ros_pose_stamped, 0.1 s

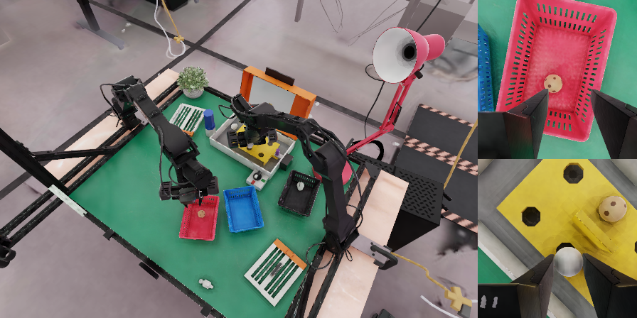R 163 -31 70, 22 21 -95, 69 -72 0, 25. L -160 -15 95, -23 -22 -95, -65 76 -2, 37. Camera -389 -344 914, 46 31 -83, 55 -83 0
right_pose: {position: {x: 0.1630, y: -0.0311, z: 0.0704}, orientation: {x: -0.916, y: -0.369, z: -0.142, w: 0.059}}
right_gripper: {position: 0.0250}
left_pose: {position: {x: -0.1596, y: -0.0148, z: 0.0953}, orientation: {x: 0.341, y: -0.926, z: 0.063, w: 0.149}}
left_gripper: {position: 0.0372}

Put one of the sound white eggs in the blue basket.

right_pose: {position: {x: 0.1522, y: -0.0364, z: 0.0935}, orientation: {x: -0.913, y: -0.379, z: -0.137, w: 0.059}}
right_gripper: {position: 0.0202}
left_pose: {position: {x: -0.1753, y: 0.0014, z: 0.0993}, orientation: {x: 0.334, y: -0.928, z: 0.064, w: 0.154}}
left_gripper: {position: 0.0376}
